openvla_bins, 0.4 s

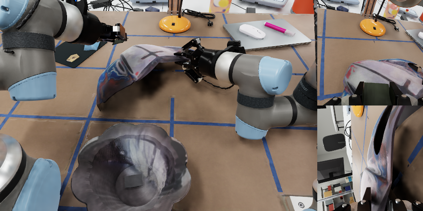R 63 -152 677, -61 -28 74, 14 88 45, 22. L -116 -196 616, 43 -12 90, 90 4 -43, 38. Camera 481, -1 -68 -73

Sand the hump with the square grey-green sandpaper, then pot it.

129 130 129 127 128 128 1 136 161 98 135 168 203 1
